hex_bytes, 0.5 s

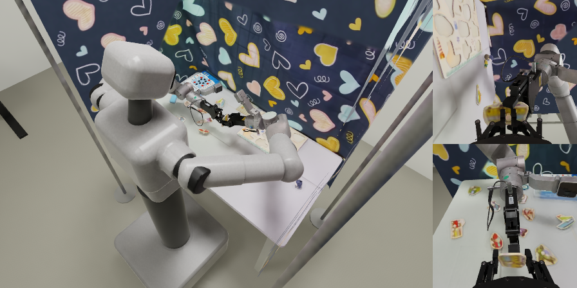R 48 982 891, -71 46 53, 62 7 78, 42. L 35 991 907, 76 7 -64, 2 -100 -9, 8. Camera 1118, 0 80 60, 100 0 0

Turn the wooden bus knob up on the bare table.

8008077FD8078017FA3687F980180F7FF7F7801FFF
